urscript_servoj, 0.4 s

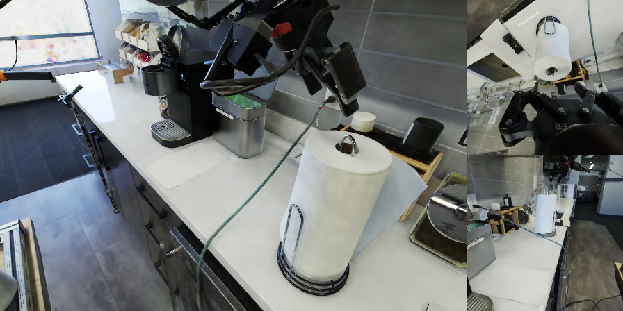R joints -7 1 -27 -102 11 138 -18, 605 -371 414, 53 -22 -82, 37 93 0, 88. Camera 263 -571 547, 52 66 -54, 80 -60 2
servoj([-0.1158, 0.0214, -0.4686, -1.7821, 0.1901, 2.4116, -0.3122])
rq_move(0)

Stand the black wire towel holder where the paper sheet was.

halt
